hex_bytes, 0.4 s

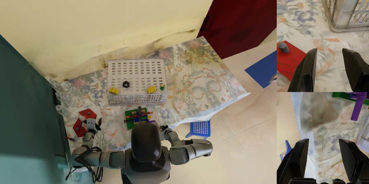R 163 1061 228, -18 90 40, -28 -44 85, 40. L -267 1057 303, 16 43 89, 99 -7 -14, 34. Camera 1163, 0 90 43, 100 0 0

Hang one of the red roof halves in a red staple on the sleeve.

8307B48138B586F8CA8347BE7417AC91B81079593E
